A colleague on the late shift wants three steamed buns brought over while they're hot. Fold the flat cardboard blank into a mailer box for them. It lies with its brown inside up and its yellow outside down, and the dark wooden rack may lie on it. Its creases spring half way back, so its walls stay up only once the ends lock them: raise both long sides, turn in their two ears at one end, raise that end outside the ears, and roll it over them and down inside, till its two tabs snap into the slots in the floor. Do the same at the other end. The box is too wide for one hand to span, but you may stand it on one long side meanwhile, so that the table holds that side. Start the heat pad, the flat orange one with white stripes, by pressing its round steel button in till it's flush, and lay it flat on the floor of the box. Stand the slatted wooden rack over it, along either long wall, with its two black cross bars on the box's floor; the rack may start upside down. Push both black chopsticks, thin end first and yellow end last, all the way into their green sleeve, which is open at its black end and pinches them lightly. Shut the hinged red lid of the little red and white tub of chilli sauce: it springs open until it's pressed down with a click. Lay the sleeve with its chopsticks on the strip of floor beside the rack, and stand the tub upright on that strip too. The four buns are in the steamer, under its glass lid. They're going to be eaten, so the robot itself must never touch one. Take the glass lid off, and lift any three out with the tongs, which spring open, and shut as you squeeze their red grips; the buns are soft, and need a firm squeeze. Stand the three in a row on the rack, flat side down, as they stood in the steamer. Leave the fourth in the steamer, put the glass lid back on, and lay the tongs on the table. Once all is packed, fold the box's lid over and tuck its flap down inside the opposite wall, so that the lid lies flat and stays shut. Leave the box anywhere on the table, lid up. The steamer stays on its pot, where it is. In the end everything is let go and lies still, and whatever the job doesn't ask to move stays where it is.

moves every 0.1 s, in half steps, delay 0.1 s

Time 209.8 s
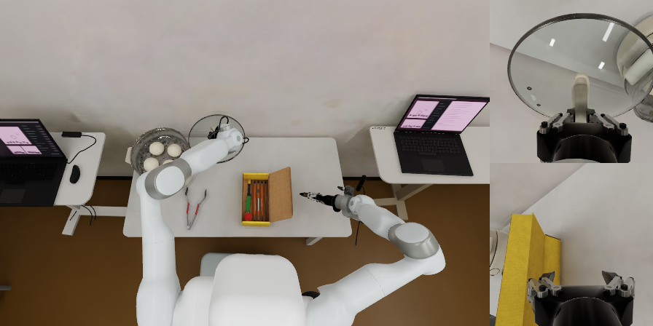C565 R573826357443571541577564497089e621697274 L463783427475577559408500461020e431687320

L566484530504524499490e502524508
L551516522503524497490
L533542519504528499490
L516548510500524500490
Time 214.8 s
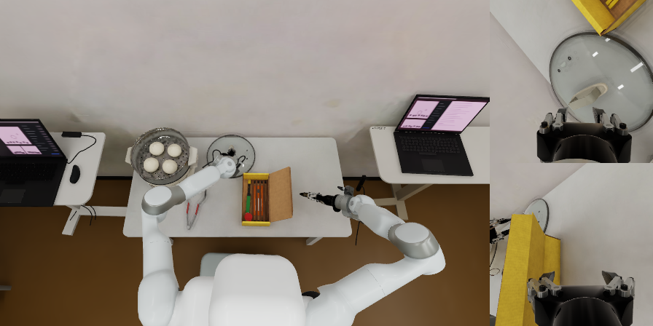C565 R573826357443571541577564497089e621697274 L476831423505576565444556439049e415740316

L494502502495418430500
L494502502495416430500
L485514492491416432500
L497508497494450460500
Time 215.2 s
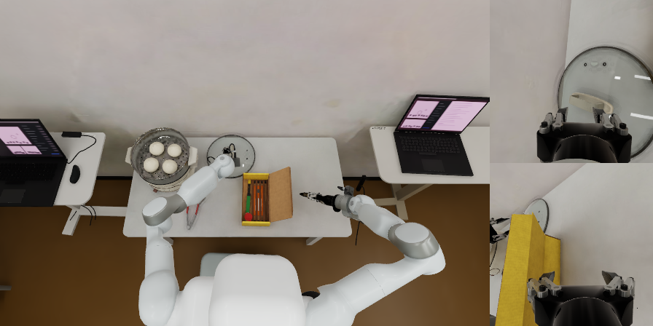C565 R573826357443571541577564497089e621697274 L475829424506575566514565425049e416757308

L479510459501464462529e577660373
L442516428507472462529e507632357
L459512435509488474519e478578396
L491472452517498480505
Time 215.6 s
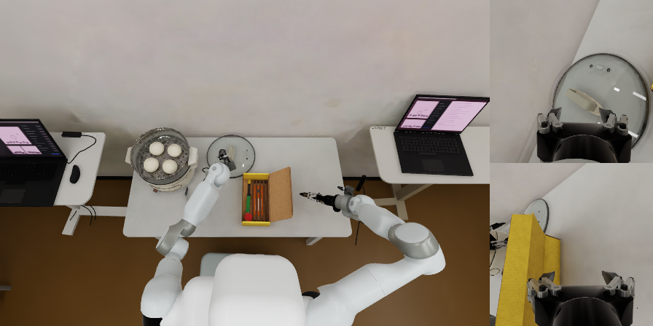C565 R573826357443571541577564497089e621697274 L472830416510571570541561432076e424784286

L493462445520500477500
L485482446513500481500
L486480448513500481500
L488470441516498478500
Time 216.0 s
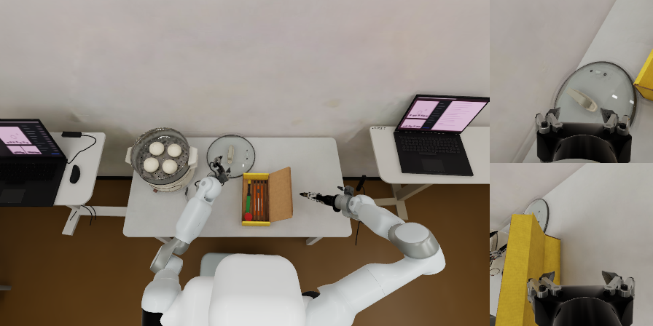C565 R573826357443571541577564497089e621697274 L470824406520560578551562440078e419792269

L481480439512498479500
L483480438510498478500
L476478438508496479500
L476484432508498479500
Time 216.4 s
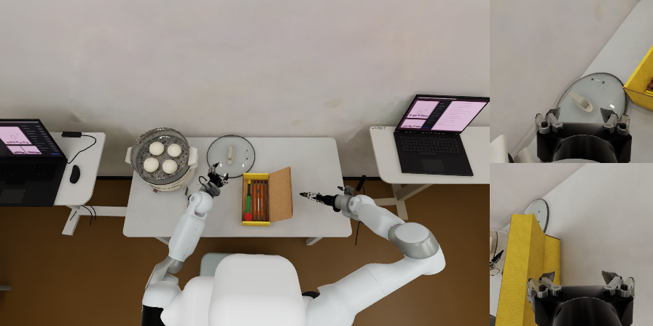C565 R573826357443571541577564497089e621697274 L467819394527549583561558446078e415796252

L483488459505498488500
L477498459501496489500
L475494447503496482500
L464504432500494479500
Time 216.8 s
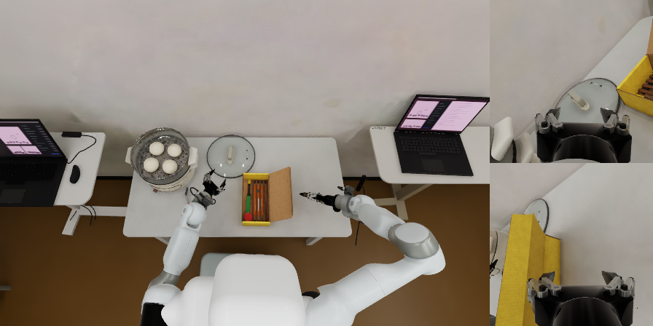C565 R573826357443571541577564497089e621697274 L463817384532543585568552448078e414797238

L475502455498494488500
L471506461497494490500
L465512450495492485500e484486442
L456522440491488484500e483482432
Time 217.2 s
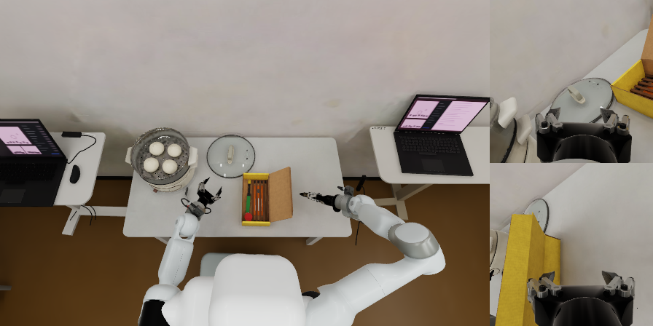C565 R573826357443571541577564497089e621697274 L457818373533540585576543451078e413796224

L473514460494494489500
L470516463493492490500
L458524454488488487500
L456530447485486486500
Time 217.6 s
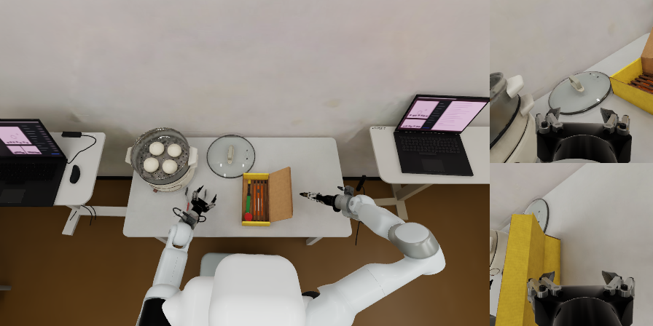C565 R573826357443571541577564497089e621697274 L450822364531542585583532454078e411793214

L475518466491490492500
L473520467489488493500e491486471
L463524457484484490500e491484465
L461528456483486493500
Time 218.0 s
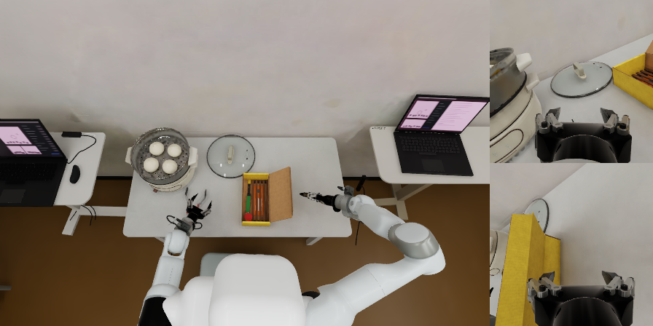C565 R573826357443571541577564497089e621697274 L443827356527547584589521459078e412790206

L461524456482482491500
L457528451480478490500
L467522462485484492500e498486473
L468520464486484494500e491486480
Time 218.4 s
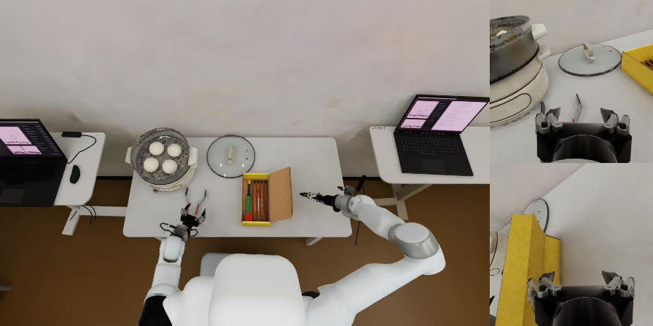C565 R573826357443571541577564497089e621697274 L435832346520557580595510469078e414788199

L466522460484482497500
L471520463484484497500
L485510480491490497500e491492492
L485508486493492498500e484490495
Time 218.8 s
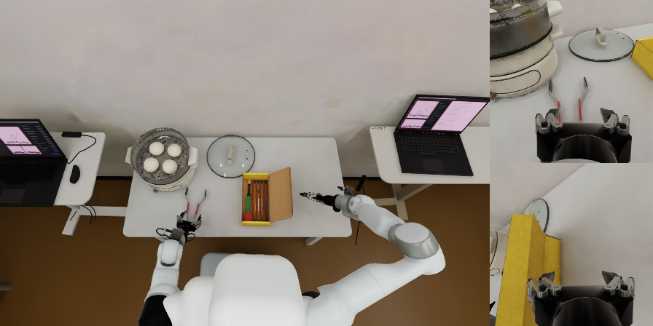C565 R573826357443571541577564497089e621697274 L429836339513564576598505479078e415786195

L487514479491492499500
L488512481493492498500
L489508485495492497500e449478499
L488508487493494498500e426472505
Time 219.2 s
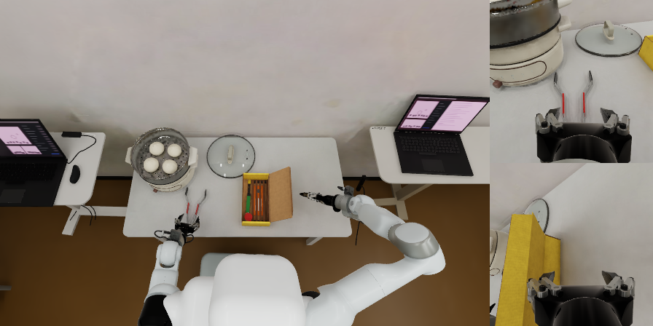C565 R573826357443571541577564497089e621697274 L426838336509567573599502486078e412785194

L493510485494498500500
L495510485496496499500e469484501
L495510485493496498500e465482503
L496506489496498499500
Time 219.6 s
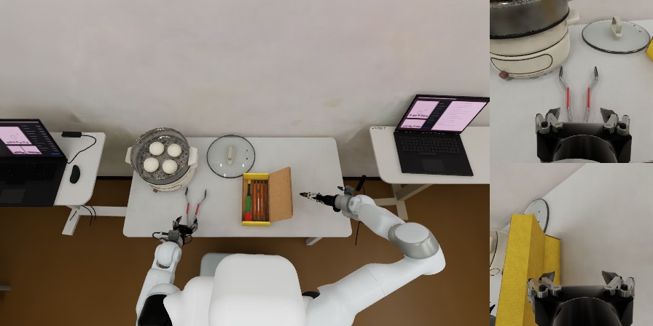C565 R573826357443571541577564497089e621697274 L424840334507570571599500490078e402780195

L500504494
L503504495
L503504497
L503504497
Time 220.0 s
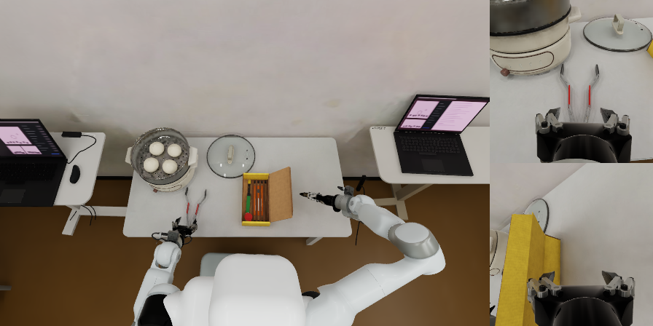C565 R573826357443571541577564497089e621697274 L423840333507571570600500490078e399780196

L503504497
L501504497
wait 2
L503516524
L506528551498502501500
L502530560e466518572
L499526551e464508564
L502524539499504503500
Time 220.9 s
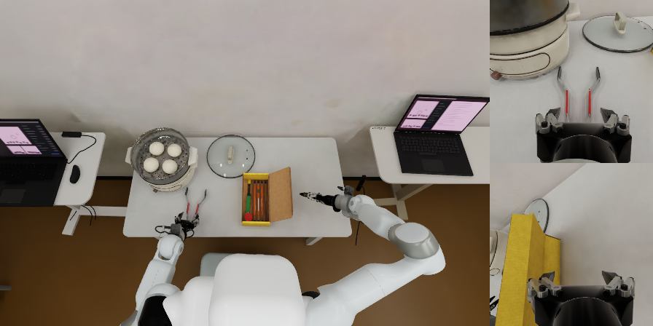C565 R573826357443571541577564497089e621697274 L425845342507571570599500490078e396783205

L502524527
L499524517
L499524509e469488522
L500512506e461480523
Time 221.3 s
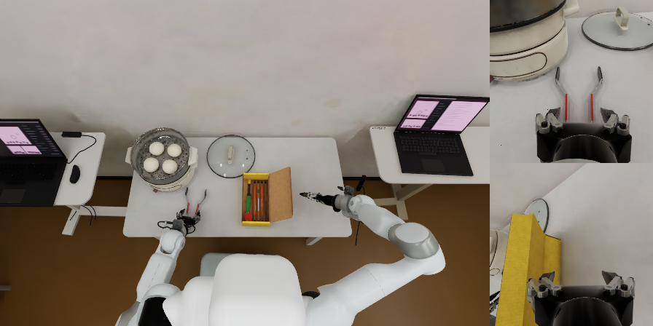C565 R573826357443571541577564497089e621697274 L425850346508572569599500488078e393784211

L495510506
L500510506
L498514507e477488520
L501512508e470484524
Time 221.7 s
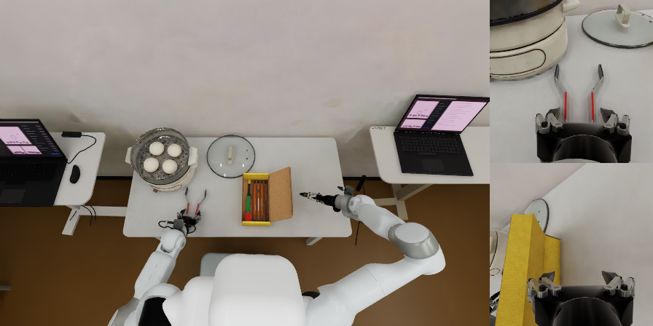C565 R573826357443571541577564497089e621697274 L425852347508572569599500488078e389782215

L496514508
L499508504
L497502503500500500464
L499498504502500499464e472482517
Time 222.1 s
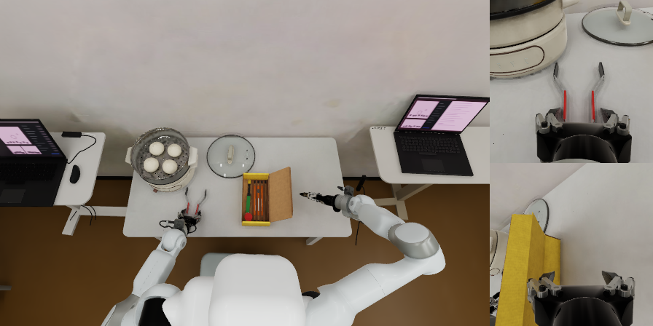C565 R573826357443571541577564497089e621697274 L425854348508572569599500488073e386780218

L499498504502500499475e472482517
L496500501501502502492
hold
hold
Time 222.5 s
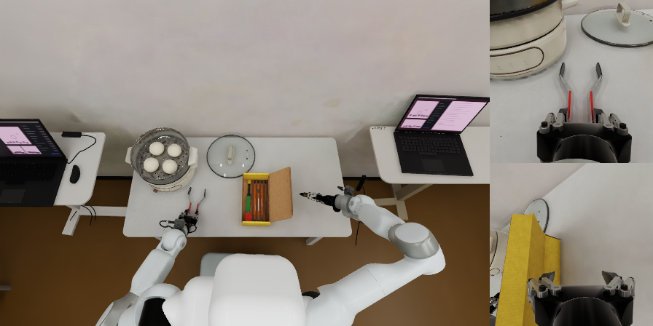C565 R573826357443571541577564497089e621697274 L426854348508571570599500488045e383778219

hold
hold
hold
hold
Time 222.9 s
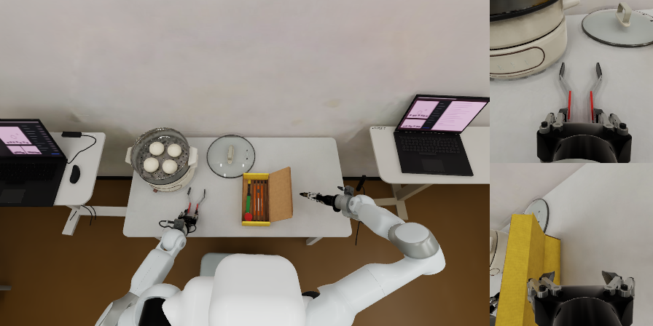C565 R573826357443571541577564497089e621697274 L425854348508571570599500488045e382778219

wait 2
L502454499
L503408497
L508374504504506507500e443448518
L509372501504512513500e427432536
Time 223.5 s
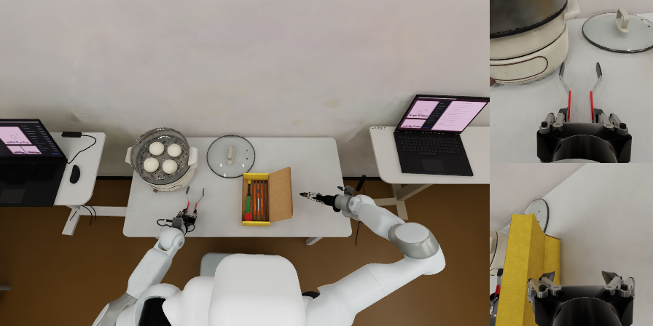C565 R573826357443571541577564497089e621697274 L425844347507573568599501488045e379774220

L515374500505518517500
L516376499505520517500
L511376501504518518500e413374578
L511376501504520520500e422358585
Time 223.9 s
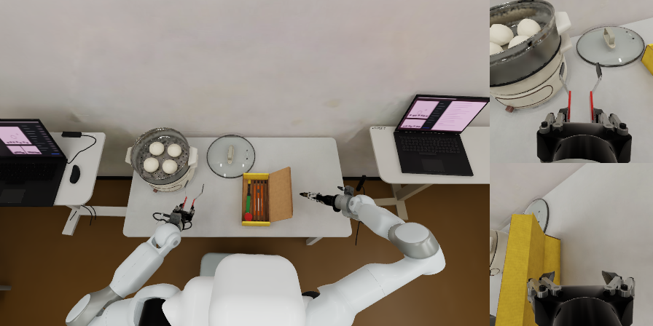C565 R573826357443571541577564497089e621697274 L425820346505573568597514478045e365758228

L516380497504522520500
L513380496504520520500
L511380496504520520500
L507382496513518515500
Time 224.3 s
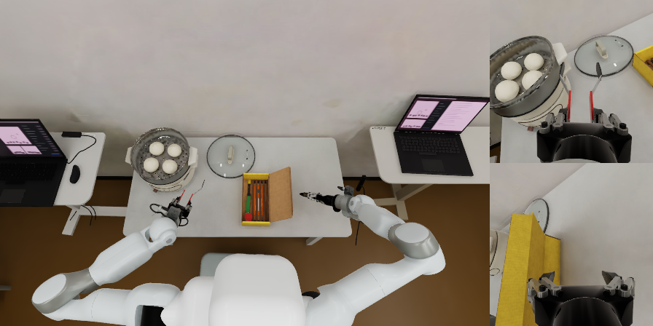C565 R573826357443571541577564497089e621697274 L426797346504573569590527466045e353730242

L505422494509512510500e493424498
L508468498500504506500
L510498497491502505500e501464537
L493446511496506514500e506394538
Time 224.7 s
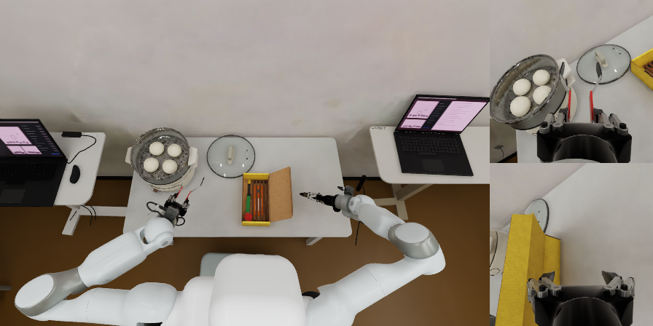C565 R573826357443571541577564497089e621697274 L427785345505570571586533462045e352718243

L499448511494510514500e509380541
L494410514494516521500e528288543
L472384538493522532500e539256536
L451354564496528539500e557208528
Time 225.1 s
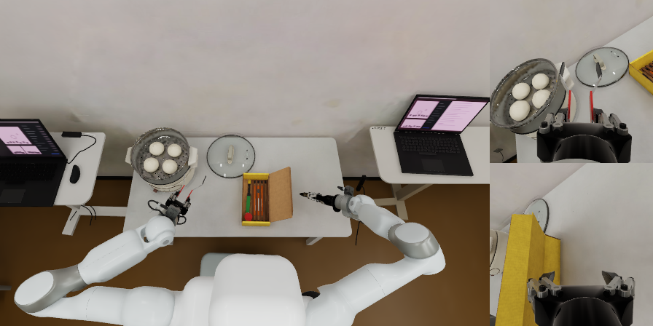C565 R573826357443571541577564497089e621697274 L428782346507569572586533460045e352715243

L449360564495526544500e564192545
L477374560494530546500e573184573
L512378584492542549500e589182610
L561396581492550542500e595206636
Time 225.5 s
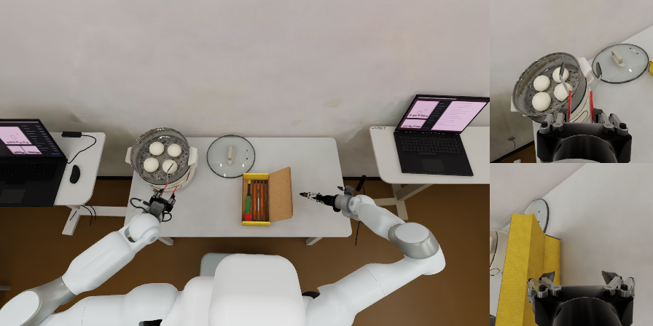C565 R573826357443571541577564497089e621697274 L410775348498570572588536468045e353703235

L599420576494552533500e598240645
L627450563493548523500e595298640
L603476562493542517500e585364616
L521486559498524513500
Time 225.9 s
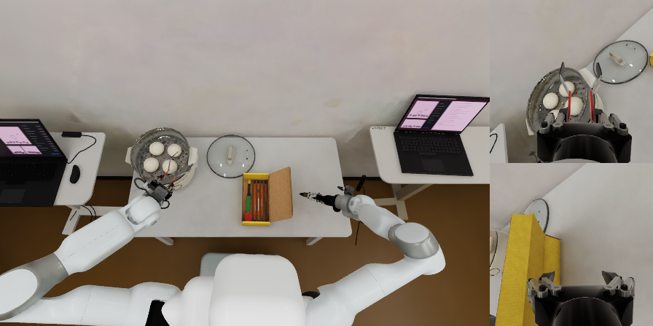C565 R573826357443571541577564497089e621697274 L417762358500571570572548451045e364669247

L475488541501504508500
L477492541500504506500e541454525
L474496552501510510500e550448532
L455492564503510516500
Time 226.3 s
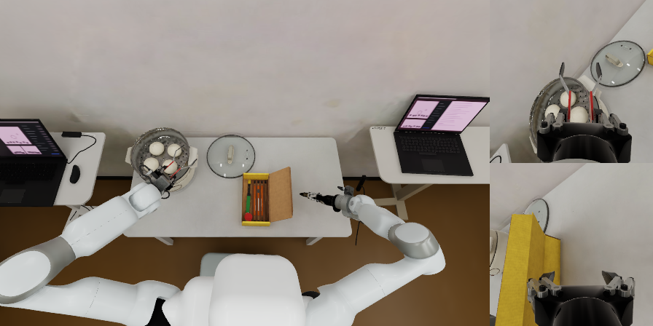C565 R573826357443571541577564497089e621697274 L416760368501571570564553445045e373659255

L474500538499506509500
L475498539500506506500
L473496553501510510500
L462492566502510512500e527490540
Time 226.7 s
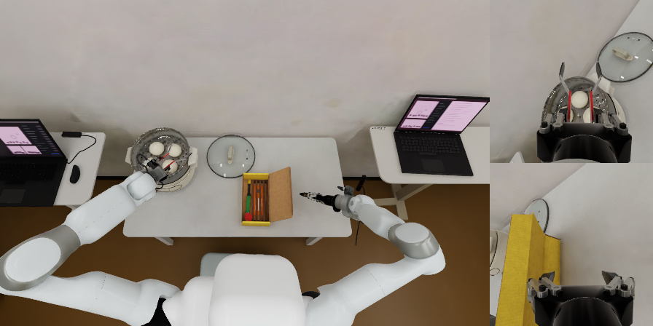C565 R573826357443571541577564497089e621697274 L409760377500571570556558441045e377655260

L480494542501508508500e519492528
L475496541501506508500
L472500551499510511500
L467494561502510512500
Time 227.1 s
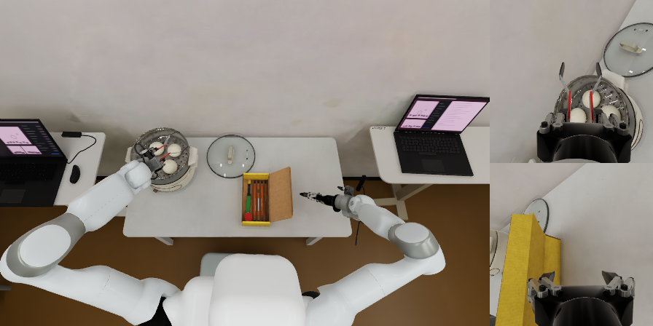C565 R573826357443571541577564497089e621697274 L403759387499571570548562438045e381654266

L478494545502506508500
L493498519501536535500
L503500503500566565500e540472515
L501504496496572575500e546472513
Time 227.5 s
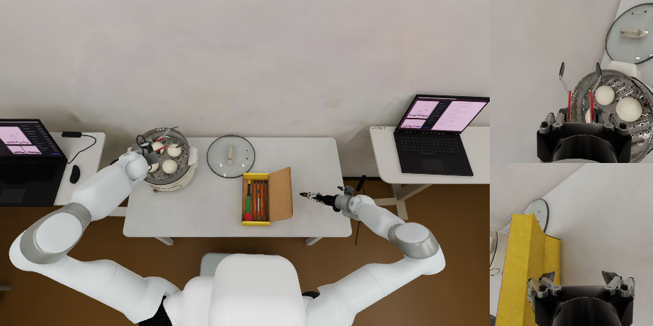C565 R573826357443571541577564497089e621697274 L400757395499569572519571432045e387652272

L501508491496572573500
L503506495498574574500
L499508492498574574500
L499510492496572575500e533488511
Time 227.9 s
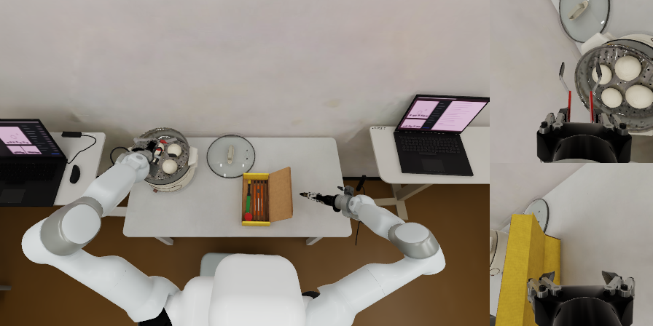C565 R573826357443571541577564497089e621697274 L402756396500569572443559443045e399646275

L498510492496572575500e522494510
L500508494498572572500
L500508494498572574500
L498528494498540540500e505508515
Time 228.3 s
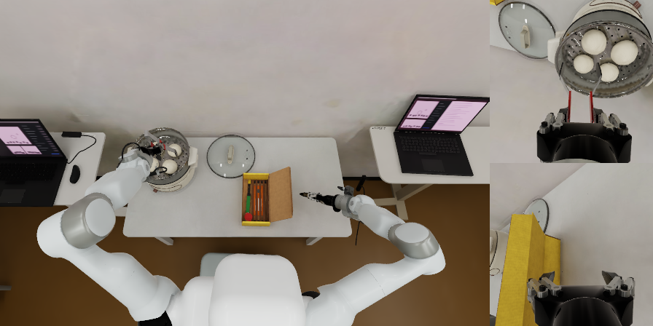C565 R573826357443571541577564497089e621697274 L403757395500569572401511490045e407643278

L498542492497508509500e454524508
L501540496
L510528499
L506526498e456524499
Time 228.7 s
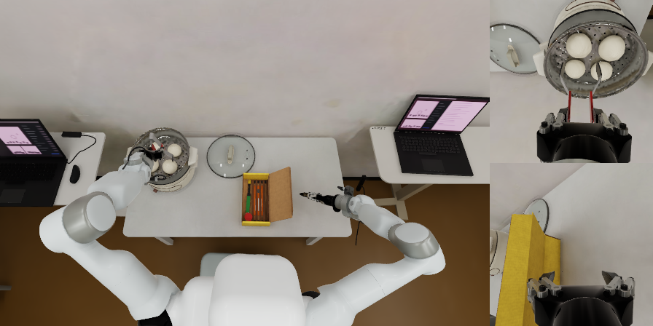C565 R573826357443571541577564497089e621697274 L402764394500570571400500500045e404646281

L504522499e443528493
L508518498
L508516499
L504518499e463524497
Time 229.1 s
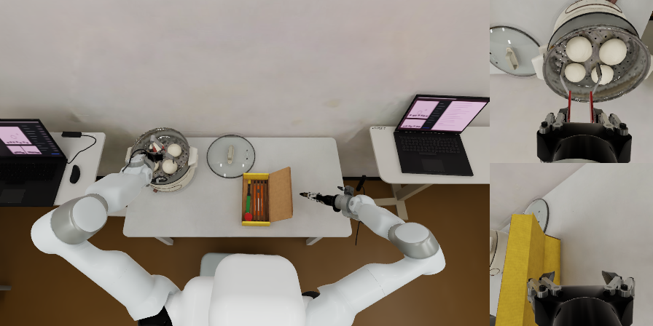C565 R573826357443571541577564497089e621697274 L402767394500570571400500500045e397650281

L504518499e453528492
L506510500
L507502502
hold
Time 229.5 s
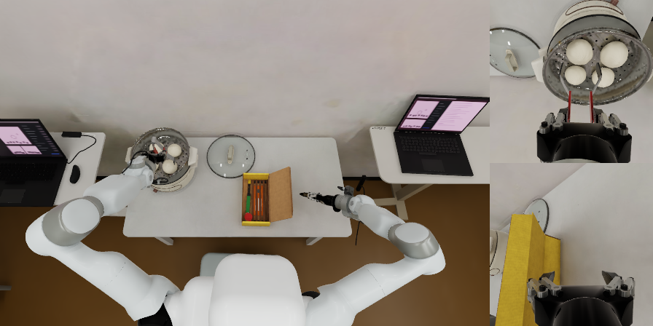C565 R573826357443571541577564497089e621697274 L402770394500570571400500500045e392653280

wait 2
L496522501
L490544501501500497500
L491536499
L497530499
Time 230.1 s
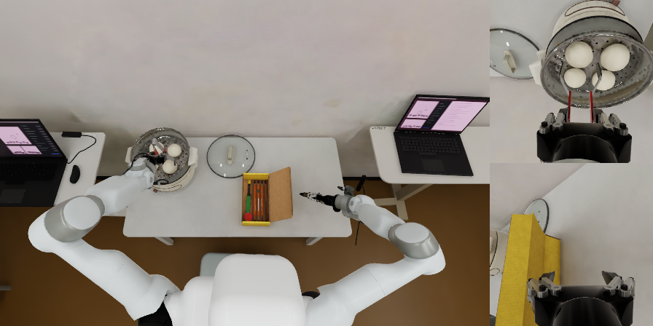C565 R573826357443571541577564497089e621697274 L401775394501570571400501500045e391656283

L501528502
L501536497
L500520500
L500514500
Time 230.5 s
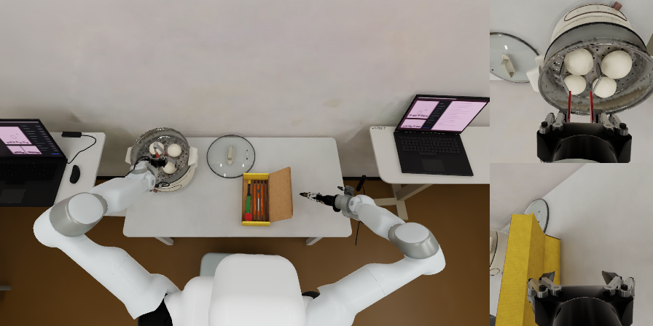C565 R573826357443571541577564497089e621697274 L401781394501570571400501500045e390659286

L499512503
L500516500
L501514502
L501514502
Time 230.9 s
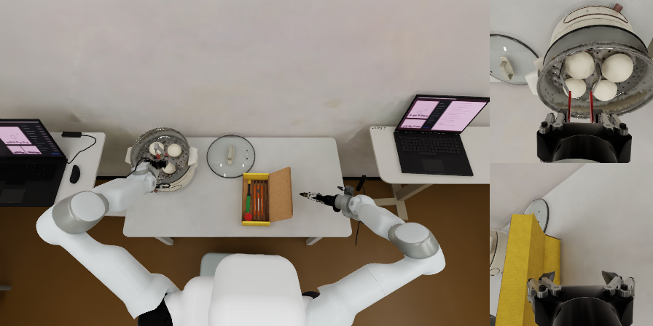C565 R573826357443571541577564497089e621697274 L401784394501570571400501500045e390661288

L498514501
L500514500
L500506500500500500471
L501500502500500500471
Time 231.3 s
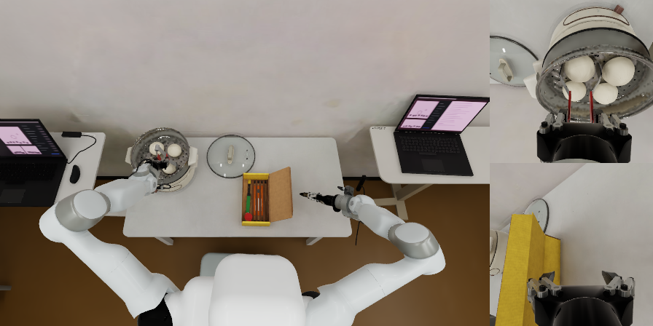C565 R573826357443571541577564497089e621697274 L401787394501570571400501500042e390663289

L501498502500500500476
L501498502500500500477
L500500500500500500477
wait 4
L500452500
L500406500
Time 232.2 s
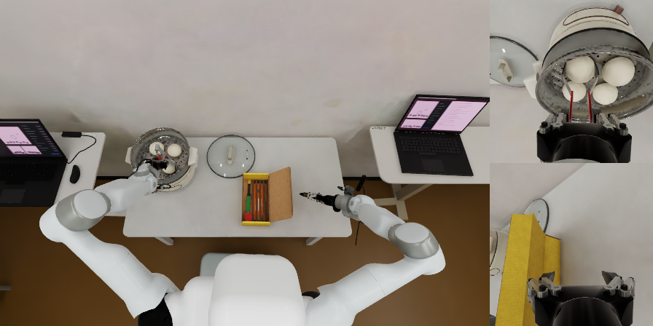C565 R573826357443571541577564497089e621697274 L401785393501571571400501500040e390661288

L506378505
L508386499
L532422496502506499490
L555452493502512499490e528468481
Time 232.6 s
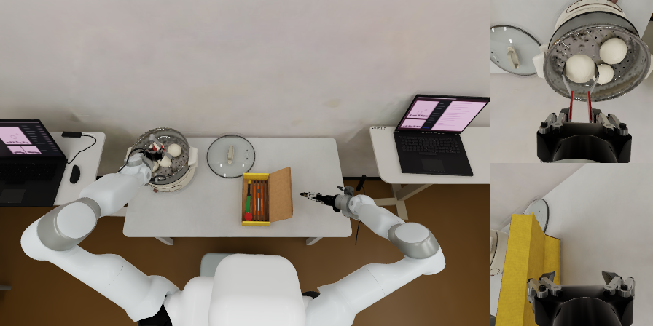C565 R573826357443571541577564497089e621697274 L402764394501570571400501500040e392651277

L567476485498514501490e530474488
L566486490498512501490
L572500490500514500490
L576506489500514500490
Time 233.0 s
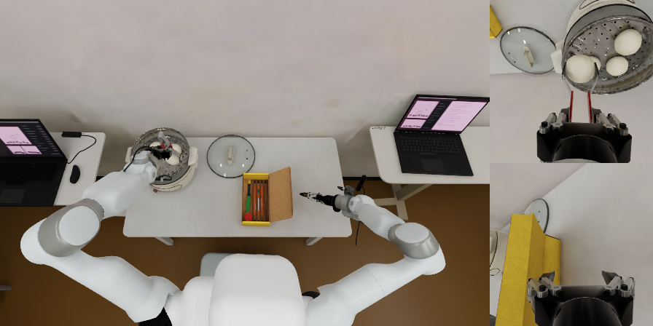C565 R573826357443571541577564497089e621697274 L415758393507570571400501509040e397646275

L549510491498510501490
L549508491498510501490
L562506491500512500490
L579506490500514500490
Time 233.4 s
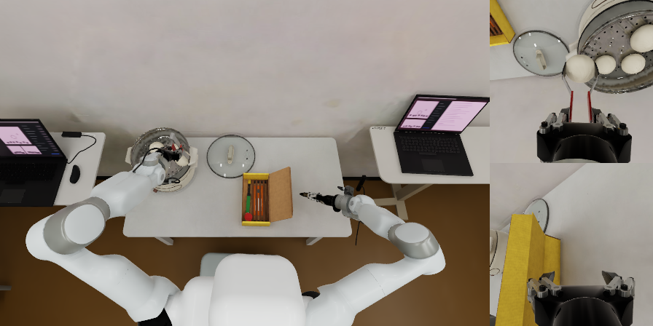C565 R573826357443571541577564497089e621697274 L427759391513570571401501517040e400646276

L549508491498508501490
L549508491498510501490
L562508491500512500490
L576508489500514500490
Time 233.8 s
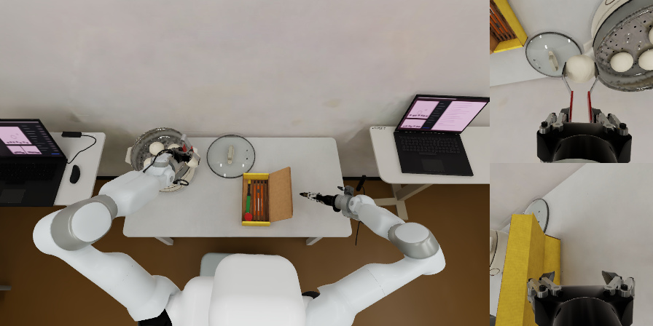C565 R573826357443571541577564497089e621697274 L439760390518570569403501524040e403645279

L549508491498510501490e526494511
L548506491498510501490e526494511
L560506491500512500490
L576506489499514498490
